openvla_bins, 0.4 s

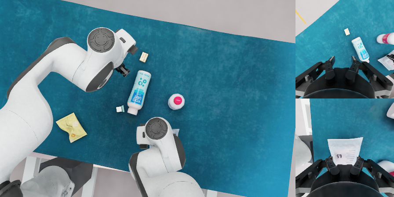R 68 173 1142, 13 25 96, 0 -97 25, 69. L -117 -125 1031, 1 8 100, 71 70 -6, 58. Camera 1198, 0 -9 -100

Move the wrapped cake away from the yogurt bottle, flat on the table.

128 129 131 128 128 128 89 180 98 168 128 124 77 174
